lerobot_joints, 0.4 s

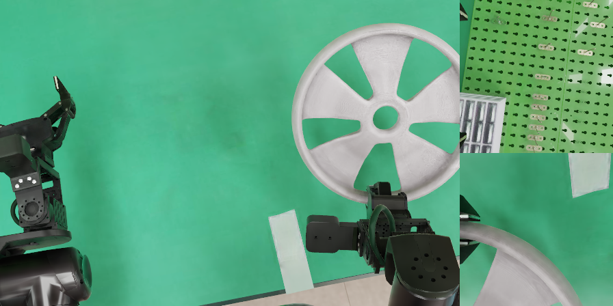R joints -22 -57 65 -129 24 74 24, 437 -275 85, 66 -11 -74, 73 -12 67, 19. L joints -9 3 -1 -90 9 1 5, 641 254 260, 99 8 13, 6 -99 11, 107. Camera 27 32 1233, 42 -7 -91, -15 -99 0
{"right_j1.pos": -21.9, "right_j2.pos": -57.3, "right_j3.pos": 64.9, "right_j4.pos": -129.3, "right_j5.pos": 24.4, "right_j6.pos": 73.7, "right_j7.pos": 24.0, "right_grip.pos": 17, "left_j1.pos": -8.8, "left_j2.pos": 2.6, "left_j3.pos": -0.6, "left_j4.pos": -90.3, "left_j5.pos": 8.6, "left_j6.pos": 1.4, "left_j7.pos": 5.1, "left_grip.pos": 100}

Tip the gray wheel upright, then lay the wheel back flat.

{"right_j1.pos": -13.8, "right_j2.pos": -53.3, "right_j3.pos": 63.9, "right_j4.pos": -124.5, "right_j5.pos": 32.4, "right_j6.pos": 66.8, "right_j7.pos": 0.2, "right_grip.pos": 0, "left_j1.pos": -8.8, "left_j2.pos": 2.6, "left_j3.pos": -0.6, "left_j4.pos": -90.3, "left_j5.pos": 8.6, "left_j6.pos": 1.4, "left_j7.pos": 5.1, "left_grip.pos": 100}
